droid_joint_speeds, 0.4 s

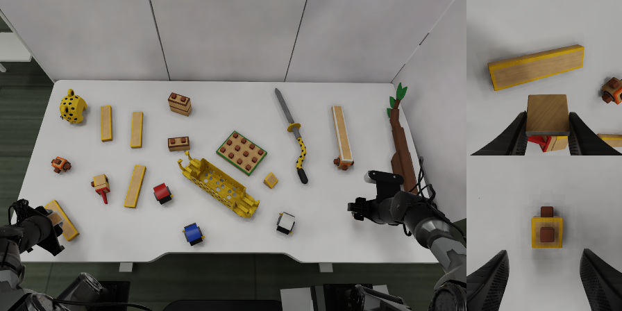R joints -16 80 -29 1 31 -8, 224 -363 74, 24 -2 -97, -14 -99 -1, 58. L joints 51 64 -20 -33 30 -52, 176 433 105, 44 15 -88, 67 60 44, 31. Camera 4 -2 856, 43 -1 -90, 2 -100 2

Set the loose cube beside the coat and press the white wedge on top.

[0.00, 0.00, 0.00, 0.00, 0.00, 0.00, 0.43, -0.02, -0.01, 0.00, 0.05, -0.02, -0.08, 1.00]
